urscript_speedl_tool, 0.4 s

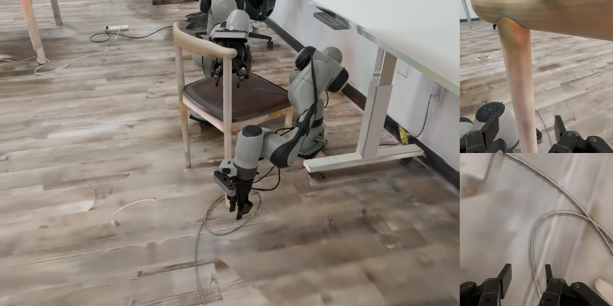R 21 1015 1098, -16 98 -7, -54 -3 84, 44. L -9 562 1256, -16 43 -89, -98 2 18, 71. Camera 1107, 0 56 83, 100 0 0

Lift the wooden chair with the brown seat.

speedl(in_tool([-0.002, -0.001, 0.016, 0.03, 0.01, 0.01]), a=5) # right
rq_move(127) # right
speedl(in_tool([-0.001, 0.001, 0.049, 0.00, 0.00, 0.00]), a=5) # left
rq_move(51) # left
